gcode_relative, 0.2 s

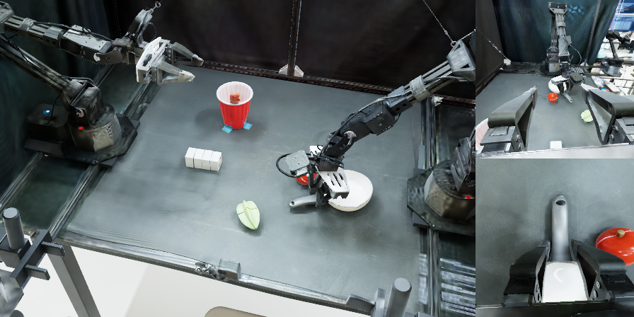R -71 -151 22, -12 23 -97, 88 48 0, 30. L 8 168 292, 1 -100 -2, -99 -1 10, 64. Camera -858 -157 931, 68 18 -71, 25 -97 0

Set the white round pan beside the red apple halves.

T1 G91 G1 X0.0 Y-1.0 Z-1.3 A0.0 B0.0 C0.0 S52.5
T2 G91 G1 X5.1 Y-2.4 Z-6.1 A4.4 B4.4 C1.6 S57.6
